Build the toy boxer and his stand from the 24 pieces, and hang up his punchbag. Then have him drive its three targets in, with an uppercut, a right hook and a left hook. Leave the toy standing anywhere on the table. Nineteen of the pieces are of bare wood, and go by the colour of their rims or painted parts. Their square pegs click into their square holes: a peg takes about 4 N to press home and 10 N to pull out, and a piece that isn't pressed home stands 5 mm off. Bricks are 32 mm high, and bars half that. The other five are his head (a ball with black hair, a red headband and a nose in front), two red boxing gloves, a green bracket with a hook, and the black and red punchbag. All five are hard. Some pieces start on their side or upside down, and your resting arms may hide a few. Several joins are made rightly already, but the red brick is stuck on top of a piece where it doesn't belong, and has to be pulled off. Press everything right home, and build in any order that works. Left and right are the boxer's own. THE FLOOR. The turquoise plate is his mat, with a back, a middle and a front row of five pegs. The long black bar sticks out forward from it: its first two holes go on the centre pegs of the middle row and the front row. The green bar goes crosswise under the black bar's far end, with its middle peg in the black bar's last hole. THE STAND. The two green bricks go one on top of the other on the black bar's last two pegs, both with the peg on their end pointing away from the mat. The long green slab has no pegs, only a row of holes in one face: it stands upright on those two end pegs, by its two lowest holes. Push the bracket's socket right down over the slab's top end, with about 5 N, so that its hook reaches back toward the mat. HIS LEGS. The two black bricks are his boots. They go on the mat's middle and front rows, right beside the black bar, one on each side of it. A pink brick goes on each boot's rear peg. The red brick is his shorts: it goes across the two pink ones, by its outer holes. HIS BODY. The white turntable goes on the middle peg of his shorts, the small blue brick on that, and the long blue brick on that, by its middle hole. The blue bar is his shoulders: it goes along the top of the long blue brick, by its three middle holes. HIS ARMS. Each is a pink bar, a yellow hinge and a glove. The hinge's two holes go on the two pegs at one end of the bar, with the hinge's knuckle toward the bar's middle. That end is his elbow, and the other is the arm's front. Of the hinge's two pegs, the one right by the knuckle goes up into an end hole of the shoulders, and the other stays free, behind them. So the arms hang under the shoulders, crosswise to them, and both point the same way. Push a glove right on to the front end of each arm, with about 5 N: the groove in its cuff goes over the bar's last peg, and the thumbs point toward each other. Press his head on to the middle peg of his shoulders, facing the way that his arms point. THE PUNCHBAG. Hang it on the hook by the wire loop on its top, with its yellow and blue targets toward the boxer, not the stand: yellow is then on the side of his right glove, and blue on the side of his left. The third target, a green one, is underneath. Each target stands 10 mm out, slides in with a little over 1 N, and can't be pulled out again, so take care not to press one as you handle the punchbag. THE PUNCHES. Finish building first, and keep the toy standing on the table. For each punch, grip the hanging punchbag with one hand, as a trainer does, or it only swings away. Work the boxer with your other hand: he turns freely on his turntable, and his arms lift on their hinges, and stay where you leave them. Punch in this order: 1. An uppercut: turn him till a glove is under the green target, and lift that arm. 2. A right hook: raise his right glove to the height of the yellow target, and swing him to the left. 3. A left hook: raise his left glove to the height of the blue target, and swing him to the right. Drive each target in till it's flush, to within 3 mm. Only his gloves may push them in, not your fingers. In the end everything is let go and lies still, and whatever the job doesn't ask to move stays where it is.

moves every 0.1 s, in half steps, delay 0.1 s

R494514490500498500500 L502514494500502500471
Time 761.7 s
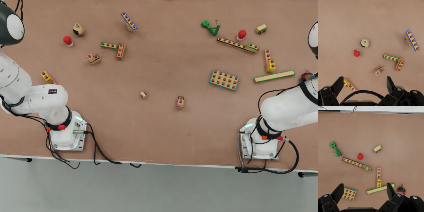C570 R647669466505600507600495497089e635623345 L375677472500600499600500505089e370623355

R488526482500496500500 L506528486500504500471
R470558460500488500500 L514562470500512500472
R455582436500480500500 L520588454502520500489
R439606407498470500500 L527616432502534500500
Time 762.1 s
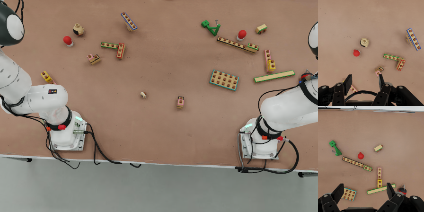C570 R645674466505600506600495499089e635622343 L376682472500600497600500503060e371623354

R433620385498460498500 L533634412504544498500
R431628373498452498500 L535644400504554498500
R431632369500446498500 L537648396504560498500
R435634369500442498500 L537648394506564496500
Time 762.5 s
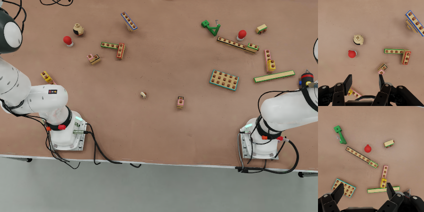C570 R634693454504600503598496518089e634620332 L380703463499600497598500481060e372621347

R437634371500438498500 L537648398506566496500
R437632375500436498500 L537644398506566496500
R437630379500434500500 L537642400504566496500
R435628381500432500500 L541638398504564496500
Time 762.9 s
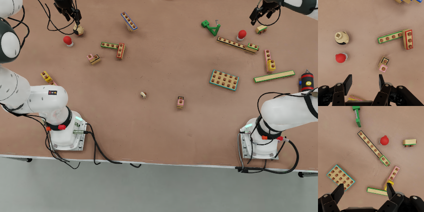C570 R624715438503600502588497547089e634618321 L385727450499600498586500449060e373620340

R435626383500432502500 L543632396504560496500
R433622383500436502500 L539626406504550496500
R431620383500438504500 L533620416506542496500
R425614381500442504500 L523596442504530496500
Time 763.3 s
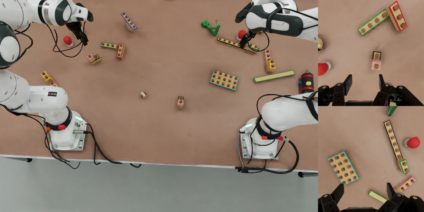C570 R613736422503600500568498574089e634618316 L390749437499600498568500427060e374620338

R421610377500446506500 L516578466504522496500
R425610387502454506500 L512556488502512496500
R431612399502460506500 L510540500502508498500
R453598428502470506500 L508526504
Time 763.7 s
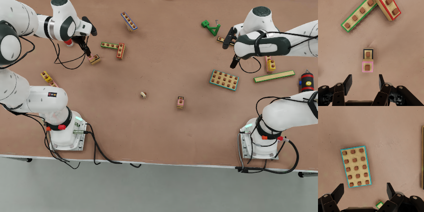C570 R602755405502600500546499589089e634618316 L392761430499600499560500420060e374620340

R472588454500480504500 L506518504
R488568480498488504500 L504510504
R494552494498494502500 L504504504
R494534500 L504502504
